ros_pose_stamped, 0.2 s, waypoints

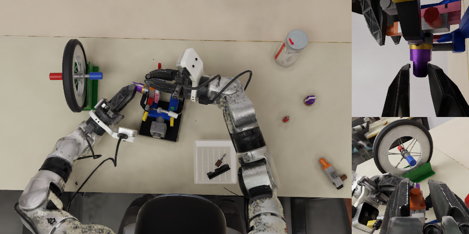R 359 73 135, 22 96 -19, 90 -27 -33, 20. L 350 118 92, 73 -65 23, 25 -6 -97, 15. Camera 72 8 938, 25 1 -97, 5 -100 0
right_pose: {position: {x: 0.3588, y: 0.0728, z: 0.1354}, orientation: {x: -0.677, y: -0.370, z: -0.422, w: 0.476}}
right_gripper: {position: 0.0199}
left_pose: {position: {x: 0.3496, y: 0.1183, z: 0.0919}, orientation: {x: -0.218, y: 0.582, z: -0.693, w: 0.365}}
left_gripper: {position: 0.0154}

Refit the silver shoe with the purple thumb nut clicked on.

right_pose: {position: {x: 0.3578, y: 0.0728, z: 0.1332}, orientation: {x: -0.679, y: -0.371, z: -0.418, w: 0.476}}
left_pose: {position: {x: 0.3495, y: 0.1185, z: 0.0918}, orientation: {x: -0.218, y: 0.582, z: -0.693, w: 0.365}}
left_gripper: {position: 0.0000}
